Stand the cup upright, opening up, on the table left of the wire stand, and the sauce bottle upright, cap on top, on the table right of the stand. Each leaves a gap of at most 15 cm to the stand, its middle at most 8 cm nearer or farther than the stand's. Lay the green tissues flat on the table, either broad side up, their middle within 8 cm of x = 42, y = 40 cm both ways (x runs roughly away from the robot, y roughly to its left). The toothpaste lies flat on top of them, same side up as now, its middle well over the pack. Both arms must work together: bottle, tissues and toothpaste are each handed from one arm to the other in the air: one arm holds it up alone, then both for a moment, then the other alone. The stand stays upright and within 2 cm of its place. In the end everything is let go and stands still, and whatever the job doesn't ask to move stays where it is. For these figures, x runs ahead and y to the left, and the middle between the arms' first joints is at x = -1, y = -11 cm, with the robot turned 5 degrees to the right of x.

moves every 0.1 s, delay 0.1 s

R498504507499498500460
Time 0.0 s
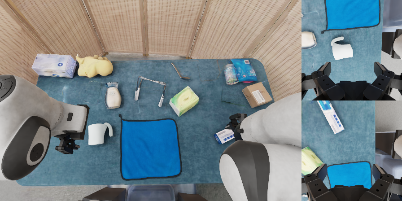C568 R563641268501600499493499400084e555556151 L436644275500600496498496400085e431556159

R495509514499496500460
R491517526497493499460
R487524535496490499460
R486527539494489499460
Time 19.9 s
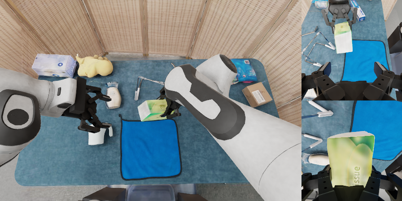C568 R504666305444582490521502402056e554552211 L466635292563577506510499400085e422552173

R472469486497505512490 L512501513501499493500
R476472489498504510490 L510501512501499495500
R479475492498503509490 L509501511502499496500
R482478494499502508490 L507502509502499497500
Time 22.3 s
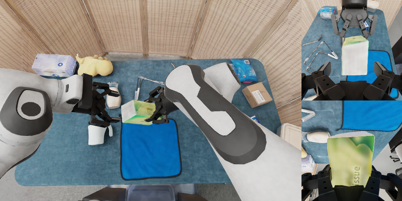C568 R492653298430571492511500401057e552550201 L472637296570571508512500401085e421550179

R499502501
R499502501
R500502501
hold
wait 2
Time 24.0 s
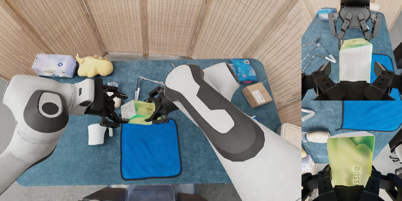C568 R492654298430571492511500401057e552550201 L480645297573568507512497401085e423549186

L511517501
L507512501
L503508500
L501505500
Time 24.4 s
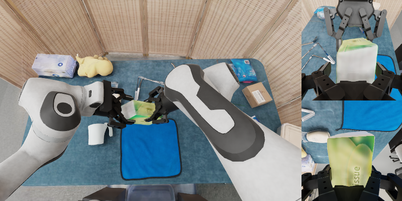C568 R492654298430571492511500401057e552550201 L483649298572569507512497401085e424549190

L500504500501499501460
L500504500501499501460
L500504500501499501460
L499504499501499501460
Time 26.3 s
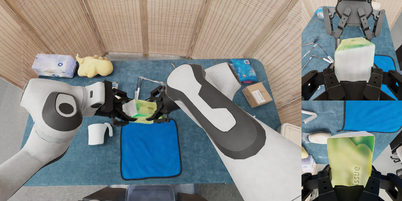C568 R492654299430571492511500401067e552550202 L484649297572569508512498401057e425549190

R497498497499500500522 L497503500
R500500499500501500514 L497501500
R504501502500502499506 L498499499
R506502503 L499498499
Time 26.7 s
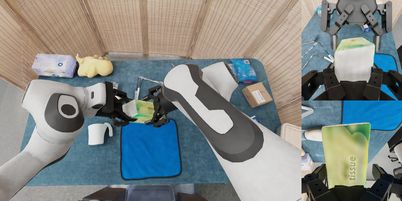C568 R490653298430570491513500401085e552550201 L483650298571570509513499401057e425549190

R506503503 L499498499
R506503503 L499498499
R505503502 L499498499
R504503501 L500498499
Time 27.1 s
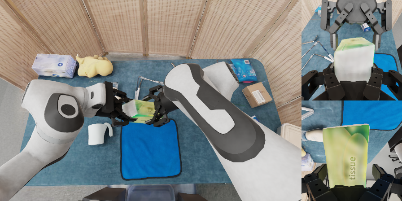C568 R491653298429570491512499401085e552550201 L483650298571570509513499401057e425549190

R502503501 L500498499
R501503500 L501498498
R506497501 L501498498
R510491501 L501498498
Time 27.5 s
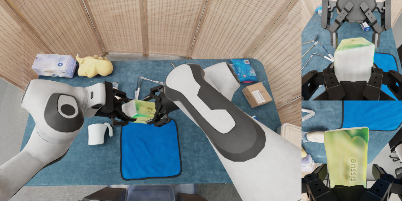C568 R492653299430571492511500401085e553549200 L483650298571570508513499401057e425549190

R521482502 L501498499
R531474501 L500498499
R527476499
R532483498499497499500 L494499500498498499490
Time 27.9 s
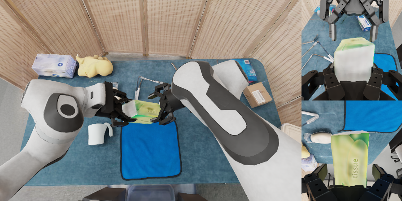C568 R499649300430571494509501400085e553549199 L483650297571570508513498401057e425549190

R536492497499496498500 L489501500496497499490
R534498497499495498500 L487502500496496499490
R537505498500495498500 L478504500493494499490
R539510497500494497500 L471505500490492499490
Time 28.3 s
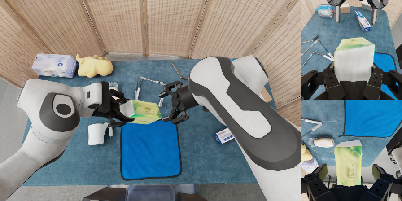C568 R511648300433574494510501400085e554549197 L478650297572569508516495401057e425549189

R542515497501493497500 L464507499488490499490
R544519496500493497500 L459508500487488499490
R544521496500492497500 L457508500486488499490
R543522497500492497500 L457509500485488498490
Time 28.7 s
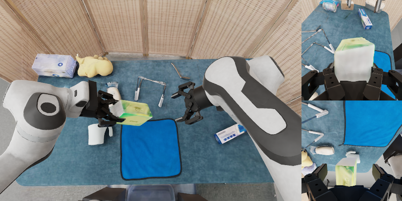C568 R523652300436577493513502401085e556549198 L468652297572569507524485404057e424549189

R543522497500492498500 L456510501485488498490
R543522498500492498500 L456510503484487499490
R542521498500493498500 L457510504484488499490
R542521499500493498500 L456510505484488499490
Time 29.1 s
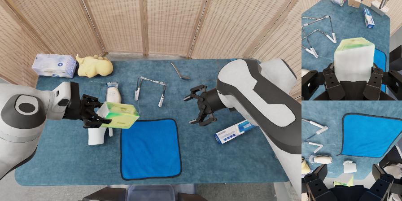C568 R536659299440580492516502401085e558549201 L454653295572569507535471411057e423549190

R543520500500493497500 L455511506484488499490
R541519501500493497500 L456511506484488499490
R542520503500493497500 L455511507484488499490
R543521504500493497500 L454510507484488499490
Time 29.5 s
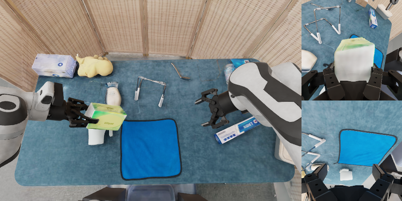C568 R549664298444582490520502402085e561550204 L441655295573568506545459421057e423549194

R542521505500493497500 L455510507484489499490
R543521506501493497500 L454510507484489499490
R543522506501493497500 L453510507483488500490
R542522507501493497500 L455510507484489500490
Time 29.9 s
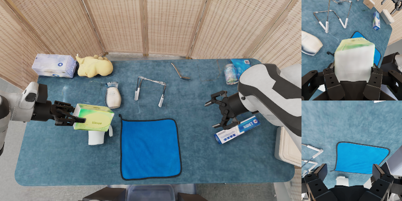C568 R561669298448584489523502403085e564551208 L427657295574567505552447433057e423549200

R542522506501494497500 L454511507484489500490
R543523507501494497500 L453513507484489499490
R542522506501494497500 L454514506484489499490
R542522506501494497500 L452515506483489499490
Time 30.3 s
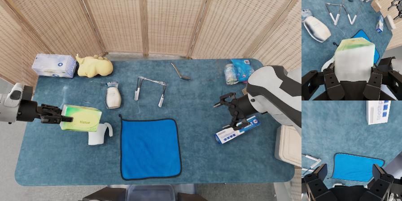C568 R573674298451586488526502403085e568553212 L414658294575566505558438447057e421550208

R543522506501494496500 L451516507483489500490
R541522506501494496500 L453516507484489500490
R541522506500494496500 L453516508484489500490
R541522506500493497500 L452516508483489500490
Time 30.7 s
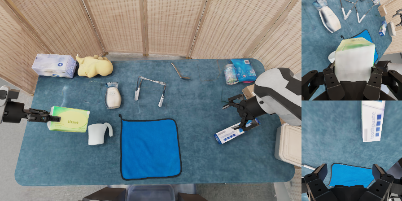C568 R585679298455589488529502404085e571555216 L400661294575566504562431464057e419553218

R540522506500494497500 L454515508484489499490
R540522506501494497500 L452515509484489499490
R541523506501494497500 L451516510484489499490
R538521505500494497500 L454515511485489499490
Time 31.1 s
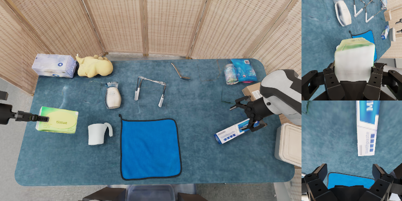C568 R595684298459590488532501405085e575557220 L387663293576565502564426482057e416557227

R541522505500494497500 L458524512487489499490
R543523505500494497500 L462532513488490499490
R536520505500494497500 L472531512490493499490
R535520505500494497500 L482538512493495499490
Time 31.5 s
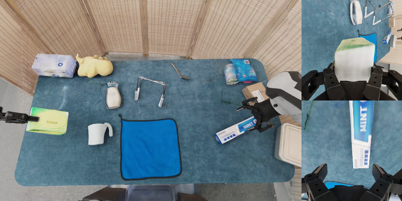C568 R607689298462592487534501406085e578560224 L374670292576565502565424498057e411564237

R534520505501494497500 L489545512495497499490
R533519505501494497500 L494545512497498499490
R533522504500495498500 L496550512
R534525503500495498500 L496553512
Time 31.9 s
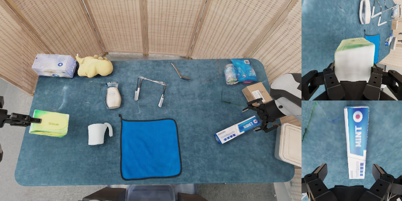C568 R614692298465593487536501407085e581563226 L374679293578563501563422503057e408570244

R532528503500495497500 L495548511
R530530503500495497500 L494541511502500503490
R522529503500495498500 L494530511502500503490
R515527502499495499500 L494521511503500503490
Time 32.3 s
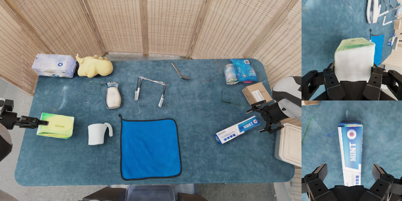C568 R621698298468594487538500407085e584566229 L374690293578562500562422503057e406575248

R510520503499495500500 L494515511503499503490
R507514503499496500500 L494512510503499503490
R507509504500496500500 L495511510502499503528
R507507504500497499500 L495511510502499503528
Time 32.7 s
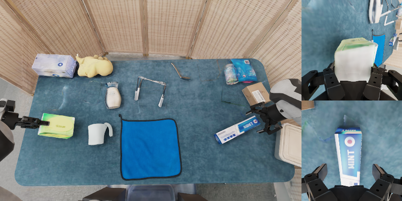C568 R622702298468594486539500408085e586568231 L373691293578562500562422503057e405576249

R507506503500497499500 L496511510502499502528
R506507503500497500500 L496511510502499502521
R505506502 L497511508502500502512
R504506502 L497509505
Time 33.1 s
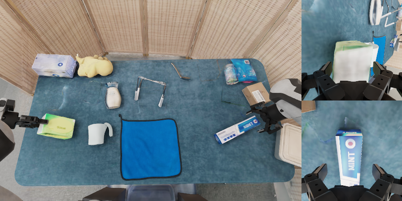C568 R623703298469594486541500409085e586569232 L373693295577564502564423502085e405577250

R502504501 L499506502
R501501500 L499502500
L500500500
R499497499
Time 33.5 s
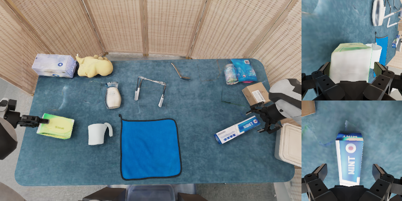C568 R624704299469594486541500409085e587570233 L372694295577564502564423502085e405578251

R499497499
R498498499
R498498499
R498498499 L495503499
R498498499 L490507499500500499500
R498498498 L482515499500500496500
R498498498 L477521499500500494500
R498498499 L474525499499500491500
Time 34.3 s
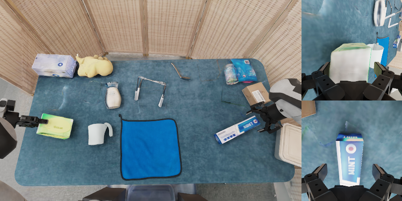C568 R624704299469594486541500409085e587570233 L368697295577564503564423501085e401582252

R498498499 L474526499499501488500
R498498499 L473516500499501489500
R499498499 L473507501499502491500
R499498499 L479499502499502494500
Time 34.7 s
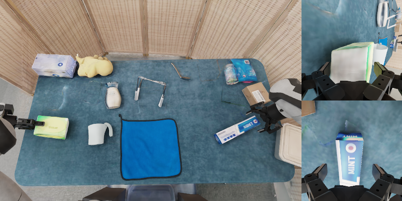C568 R624704299468594486541500409085e587570233 L361703294582557504557418502085e393591253

L483492503499502496500
L487488502499502497500
L489488501499502498500
L492488499498501498500
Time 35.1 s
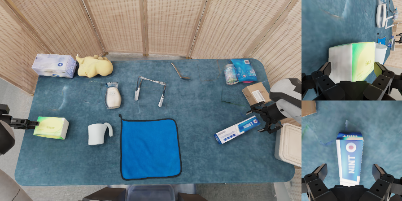C568 R624703299468594486541500409085e587569233 L355702296583556504556417500085e389595253

L495488497497501498500
L497488496497501497500
L498488495496501497500
L498487495496501498500
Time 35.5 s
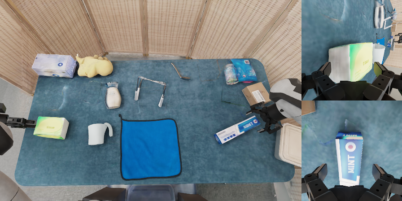C568 R623703298468594486541500409085e587569233 L354699296583556504556417499085e388595253

L499489495496501498500
L500491494496501498500
L500493494495501498500
L501493493495501498500
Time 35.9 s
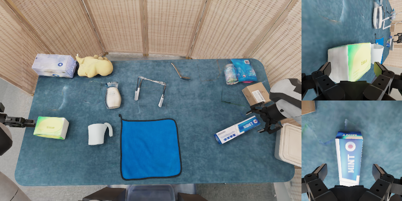C568 R623703298468594486541500409085e587569233 L353698297583555505555417498085e387595252

L501494493495501499500
L501494493495501499500
L500495495496500499500
L500496497
